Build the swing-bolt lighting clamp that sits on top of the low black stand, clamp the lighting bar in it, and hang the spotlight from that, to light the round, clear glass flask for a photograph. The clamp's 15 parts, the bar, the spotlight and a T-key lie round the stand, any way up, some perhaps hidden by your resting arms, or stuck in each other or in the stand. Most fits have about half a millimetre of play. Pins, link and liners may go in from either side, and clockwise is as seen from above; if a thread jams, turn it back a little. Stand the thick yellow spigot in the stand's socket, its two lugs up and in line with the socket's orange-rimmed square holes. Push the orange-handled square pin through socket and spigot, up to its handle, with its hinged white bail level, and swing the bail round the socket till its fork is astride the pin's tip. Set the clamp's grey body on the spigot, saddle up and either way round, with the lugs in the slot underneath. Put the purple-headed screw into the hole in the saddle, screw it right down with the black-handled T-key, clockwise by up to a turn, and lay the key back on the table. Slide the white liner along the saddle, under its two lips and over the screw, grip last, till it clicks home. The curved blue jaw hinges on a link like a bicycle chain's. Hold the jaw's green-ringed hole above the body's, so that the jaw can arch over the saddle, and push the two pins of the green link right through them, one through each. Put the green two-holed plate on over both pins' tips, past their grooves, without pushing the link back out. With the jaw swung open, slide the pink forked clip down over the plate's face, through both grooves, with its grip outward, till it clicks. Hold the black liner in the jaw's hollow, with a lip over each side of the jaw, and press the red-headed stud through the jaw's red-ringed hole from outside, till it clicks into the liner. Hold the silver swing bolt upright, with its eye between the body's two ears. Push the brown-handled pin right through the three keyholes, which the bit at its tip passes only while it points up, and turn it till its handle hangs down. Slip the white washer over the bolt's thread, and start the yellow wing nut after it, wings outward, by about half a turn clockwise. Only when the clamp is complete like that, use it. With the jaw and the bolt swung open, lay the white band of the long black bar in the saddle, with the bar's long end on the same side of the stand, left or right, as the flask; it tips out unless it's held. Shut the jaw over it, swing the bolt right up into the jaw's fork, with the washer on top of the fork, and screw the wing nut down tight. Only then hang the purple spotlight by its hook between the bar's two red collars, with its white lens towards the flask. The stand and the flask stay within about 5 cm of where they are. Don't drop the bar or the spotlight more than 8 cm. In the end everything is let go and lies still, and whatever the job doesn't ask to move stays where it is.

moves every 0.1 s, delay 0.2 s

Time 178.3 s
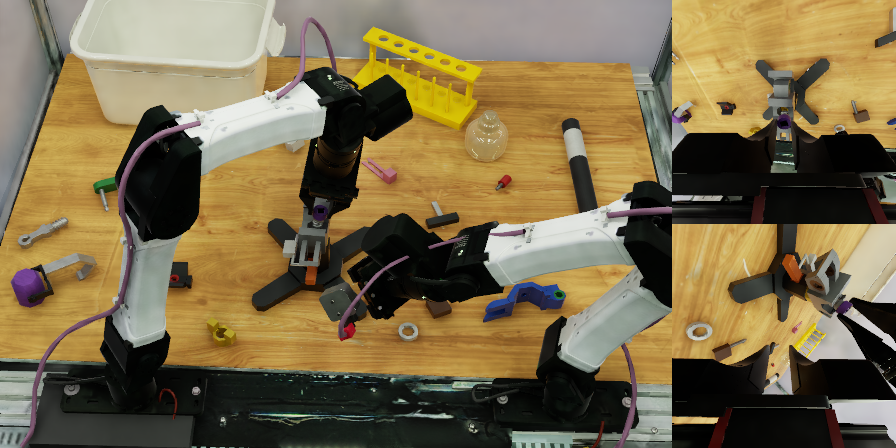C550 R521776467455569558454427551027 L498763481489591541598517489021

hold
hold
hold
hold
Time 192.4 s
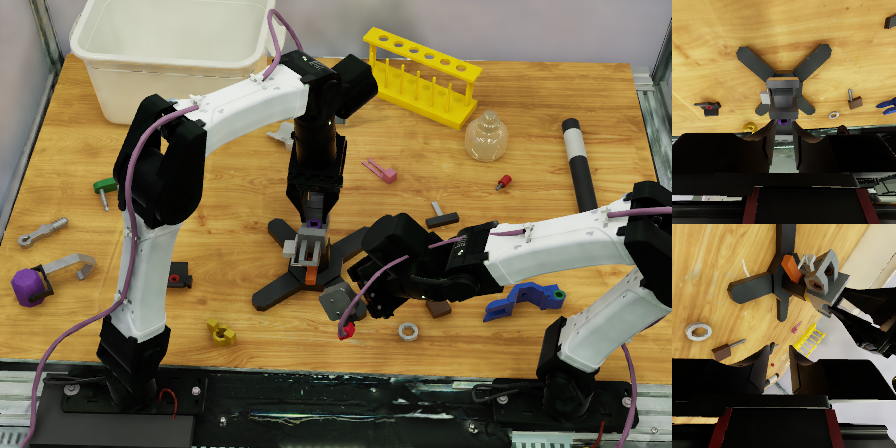C550 R521776467455568558454427551027 L497768483503599513599499488000

hold
hold
hold
hold
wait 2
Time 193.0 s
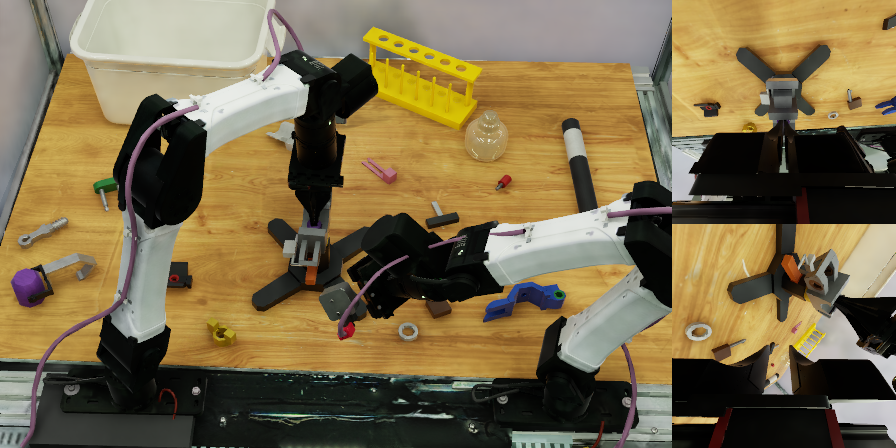C550 R521776467455568558454427551027 L497768484503599514599498488000

L499501499500500500530
L499501499500500500530
L499501499500500501526
L498501498
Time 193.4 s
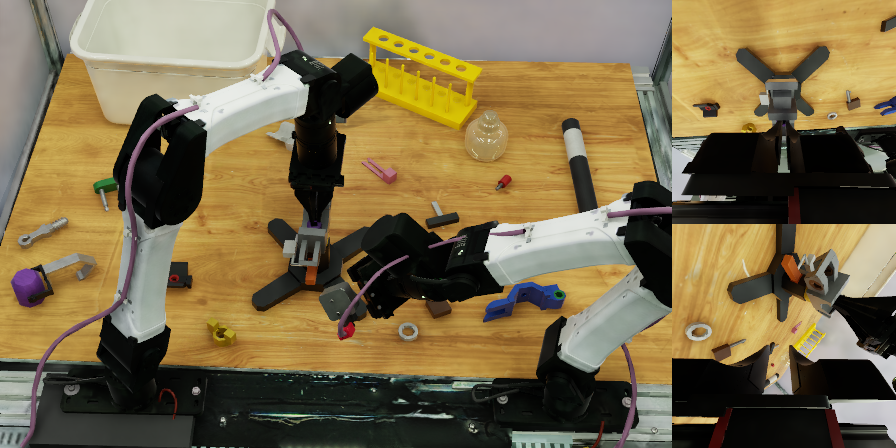C550 R521776467455568558454427551027 L497768484504599514599498489028

L498501498
L498501498
L498500499
hold
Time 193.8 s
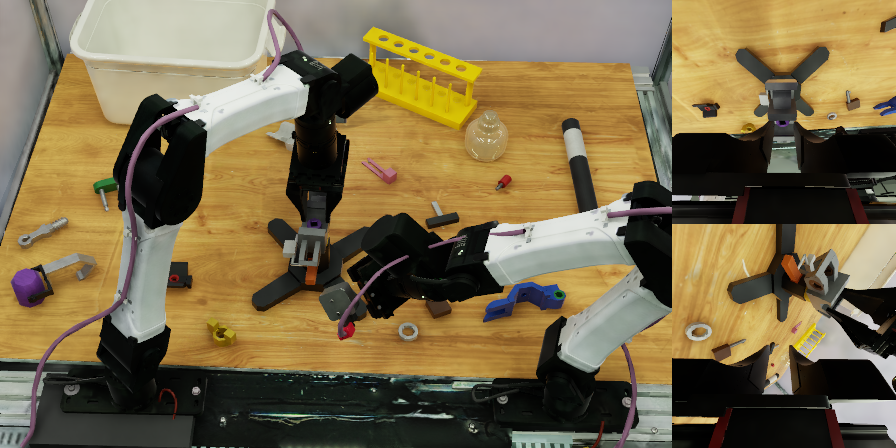C550 R521776467455568558454427551027 L497769484503599514599498489030

hold
hold
hold
hold
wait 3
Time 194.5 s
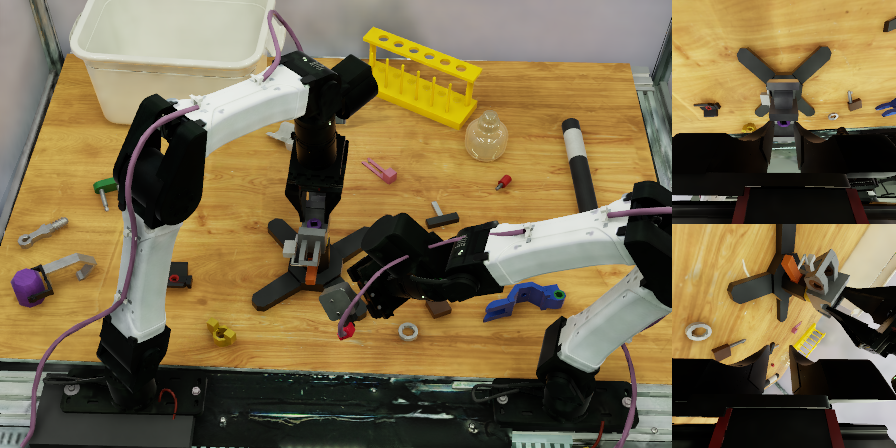C550 R521776467455568558454427551027 L497769484503599514599499489030

hold
hold
R504501506496507503540 L501490499
R509503512493514505540 L502481498
